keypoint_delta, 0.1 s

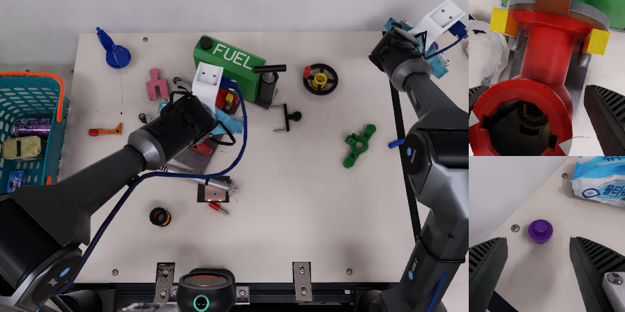R 440 656 457, 65 60 46, 59 -1 -81, 59. L -68 662 282, 0 91 41, 97 10 -21, 93. Camera 709, -1 96 28, 100 1 0

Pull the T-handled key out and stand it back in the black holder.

R500500500503500496497500504 L500474493506499501497499502
